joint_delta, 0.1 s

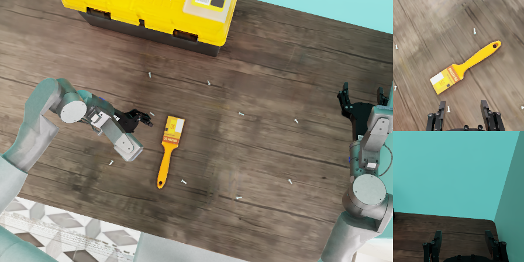R joints 12 9 2 -115 3 51 9, 576 -238 255, 95 12 -27, 12 -99 0, 70. L joints -28 65 31 -99 -3 -15 -80, 377 249 102, 1 -50 -86, -84 46 -28, 56. Camera 167 43 1325, 20 5 -98, 26 -97 0

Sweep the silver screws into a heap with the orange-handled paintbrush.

L380500646482514470499499
